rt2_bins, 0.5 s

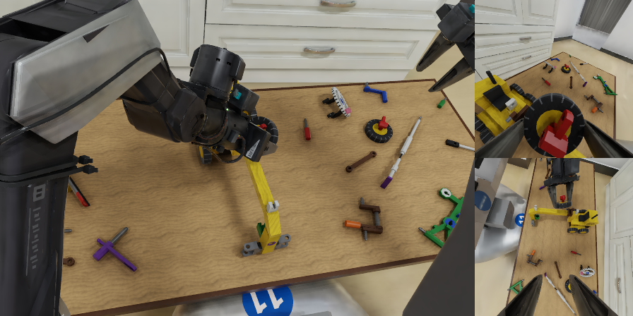R 310 -220 640, 12 21 -97, 98 11 15, 35. L 341 12 481, 31 -66 -69, -80 -57 19, 66. Camera -39 181 992, 54 -20 -81, -19 -97 12

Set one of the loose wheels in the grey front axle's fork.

0 128 150 130 126 119 200 157 106 102 142 117 74 82 189
